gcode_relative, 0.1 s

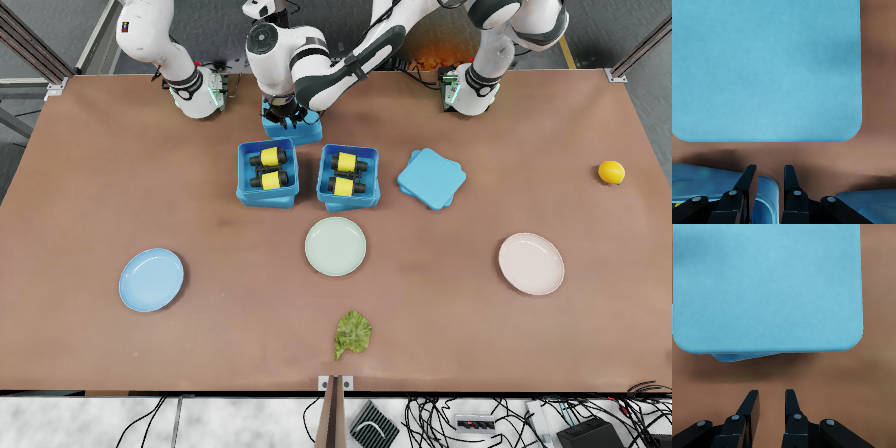R -51 -173 166, 20 1 -98, 8 -100 0, 24. L 206 -140 168, -20 0 -98, -8 100 2, 24. Camera 823 19 936, -33 -1 -94, 0 100 -1

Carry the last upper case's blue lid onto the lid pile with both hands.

T1 G91 G1 X1.5 Y0.3 Z-4.7 A0.0 B0.0 C0.0 S23.8
T2 G91 G1 X-0.8 Y-0.2 Z-4.7 A0.0 B0.0 C0.0 S23.7
